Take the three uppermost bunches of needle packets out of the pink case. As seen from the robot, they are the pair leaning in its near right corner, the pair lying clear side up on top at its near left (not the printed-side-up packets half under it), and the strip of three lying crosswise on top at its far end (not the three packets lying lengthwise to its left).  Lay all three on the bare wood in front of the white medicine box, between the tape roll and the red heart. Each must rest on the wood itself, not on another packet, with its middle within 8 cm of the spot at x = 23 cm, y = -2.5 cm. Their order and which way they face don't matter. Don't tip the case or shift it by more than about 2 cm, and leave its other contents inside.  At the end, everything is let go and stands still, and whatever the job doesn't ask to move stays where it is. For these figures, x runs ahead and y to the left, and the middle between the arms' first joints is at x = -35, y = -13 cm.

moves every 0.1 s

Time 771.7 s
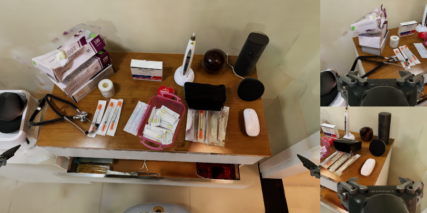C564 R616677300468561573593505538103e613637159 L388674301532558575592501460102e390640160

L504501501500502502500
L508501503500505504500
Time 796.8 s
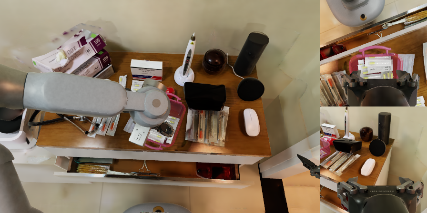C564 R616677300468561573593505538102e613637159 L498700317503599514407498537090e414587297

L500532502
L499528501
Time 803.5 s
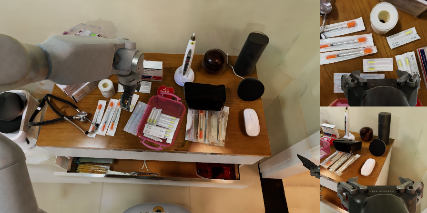C564 R616677300468561573593505538102e613637159 L474711352498600504535497594091e428576296

L500459496e488481484
L501453494e486479481
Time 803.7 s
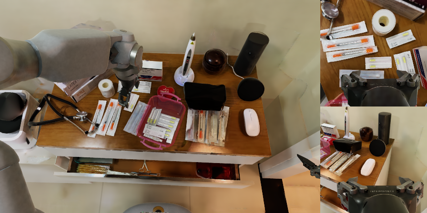C564 R616677300468561573593505538102e613637159 L474702351498600504535497594091e425572293

L502455490
L501468490
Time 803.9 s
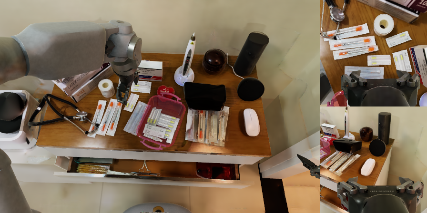C564 R616677300468561573593505538102e613637159 L475694350498600505535496594091e423568289

L501480493
L499493495
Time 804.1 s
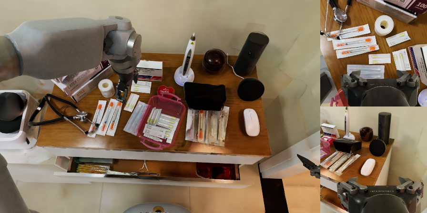C564 R616677300468561573593505538102e613637159 L475691349498600505535496594091e423566287

L500498497
L500500497
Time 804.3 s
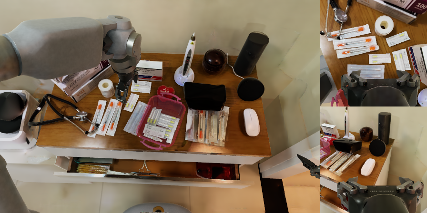C564 R616677300468561573593505538102e613637159 L474690349498600505535496594091e423566287

L500500498
hold
